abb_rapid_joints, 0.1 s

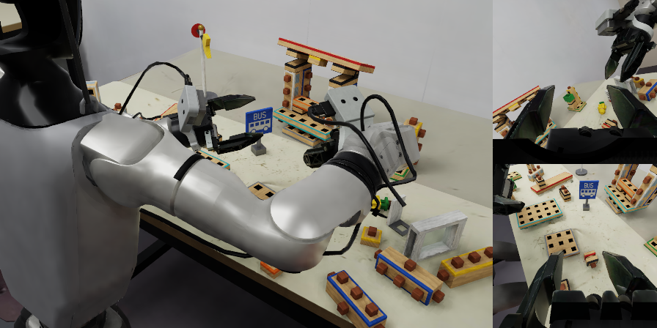R joints -26 -78 2 9 48 19 71, 294 -215 165, 39 73 -56, 88 -48 -2, 47. L joints -54 35 -69 -28 -23 13 39, 272 -98 204, 64 -74 22, -60 -66 -45, 64. Camera -253 -467 541, 67 49 -55, 59 -81 0
T_ROB_R: MoveAbsJ [-25.7,-78.4,2.4,8.6,47.6,19.1,70.9], vmax, fine, tool0;
T_ROB_R: g_MoveTo 47.5;
T_ROB_L: MoveAbsJ [-53.9,35.4,-69.3,-27.8,-23.4,12.9,39.5], vmax, fine, tool0;
T_ROB_L: g_MoveTo 64.2;

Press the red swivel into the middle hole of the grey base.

T_ROB_R: MoveAbsJ [-51.9,-69.9,28.3,17.5,21.7,20.2,76.9], vmax, fine, tool0;
T_ROB_R: g_MoveTo 46.8;
T_ROB_L: MoveAbsJ [-53.9,35.5,-69.3,-27.8,-23.4,12.7,39.5], vmax, fine, tool0;
T_ROB_L: g_MoveTo 65.5;
